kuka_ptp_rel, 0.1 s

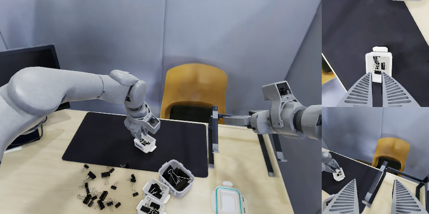R joints -49 -73 -14 -123 113 -64 -32, 595 -211 290, 70 32 -64, 42 -91 0, 88. L joints -19 17 136 -64 -29 4 -46, 683 127 55, 27 -4 -96, -81 53 -25, 22. Camera 20 12 800, 76 5 -65, 9 -100 3

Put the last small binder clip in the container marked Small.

R: GRIP(90.2)
L: PTP_REL {A1 -1.88, A2 1.37, A3 0.27, A4 -3.47, A5 -0.12, A6 1.12, A7 0.20}
L: GRIP(27.8)
